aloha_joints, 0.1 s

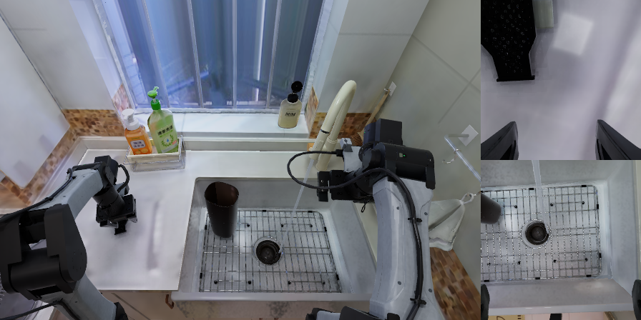R joints -14 78 97 -85 -7 -11, 273 -296 302, 42 2 -91, -2 -100 -3, 98. L joints 13 100 72 -61 1 -5, 307 315 84, 2 -1 -100, 31 -95 2, 55. Camera -76 -45 801, 67 -1 -74, 0 -100 1
[0.226, 1.740, 1.259, -1.072, 0.021, -0.092, 0.56, -0.239, 1.364, 1.700, -1.484, -0.120, -0.185, 1.00]

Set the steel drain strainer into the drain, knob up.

[0.328, 1.869, 1.327, -1.046, 0.002, -0.026, 0.57, -0.239, 1.364, 1.700, -1.484, -0.120, -0.185, 1.00]
